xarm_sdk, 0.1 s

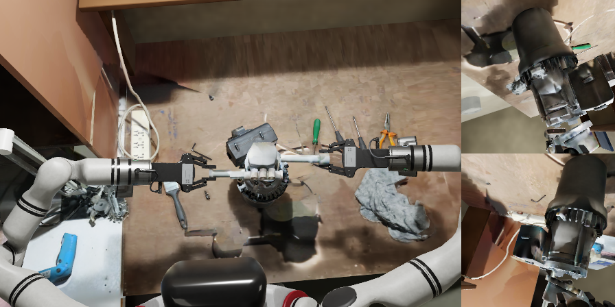R 337 -270 310, 19 93 -30, -95 11 -29, 27. L 325 1 310, 1 -95 -32, 95 -9 29, 21. Camera 63 -39 1130, 35 -1 -94, -8 -100 -2
right.set_servo_cartesian([337.5, -270.0, 310.2, -136.8, 65.3, -55.8])
right.set_gripper_position(359)
left.set_servo_cartesian([324.7, 1.4, 310.1, 138.1, 64.2, 45.5])
left.set_gripper_position(284)

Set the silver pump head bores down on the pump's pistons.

right.set_servo_cartesian([337.6, -271.6, 312.1, -131.8, 64.5, -51.1])
right.set_gripper_position(0)
left.set_servo_cartesian([323.8, -1.2, 310.5, 136.3, 63.0, 43.8])
left.set_gripper_position(0)
